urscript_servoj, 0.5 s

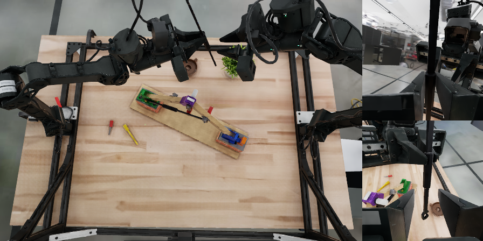R joints -29 81 87 -40 -15 -9, 162 -91 355, 17 83 -53, 98 -21 -1, 31. L joints 21 97 67 41 4 -13, 177 -32 368, 29 -94 19, -95 -25 21, 13. Camera -170 12 913, 23 1 -97, 2 -100 0
servoj([-0.5098, 1.4076, 1.5240, -0.6985, -0.2642, -0.1519]) # right
rq_move(156) # right
servoj([0.3699, 1.6894, 1.1659, 0.7216, 0.0640, -0.2346]) # left
rq_move(214) # left

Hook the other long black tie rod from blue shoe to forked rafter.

servoj([-0.3126, 1.3852, 1.4758, -0.6176, 0.1679, 0.0182]) # right
rq_move(155) # right
rq_move(255) # left
